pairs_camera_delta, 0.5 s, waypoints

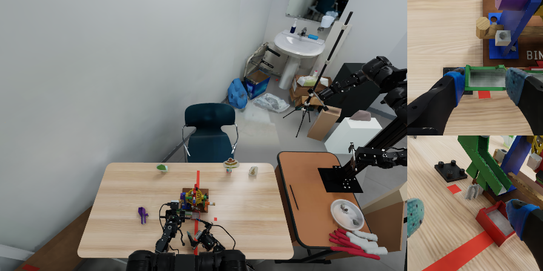R -62 513 1137, -72 -44 54, 62 -75 23, 75. L -150 430 1152, 4 -10 99, 100 3 -3, 36. Camera 1273, -1 -62 -78

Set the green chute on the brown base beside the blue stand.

R: position x=+1 y=+0 z=+1 rotation rx=+0.0 ry=+0.2 rz=+0.0 grip=-1 | L: position x=+0 y=+4 z=+6 rotation rx=+0.3 ry=+0.1 rz=-0.1 grip=-36
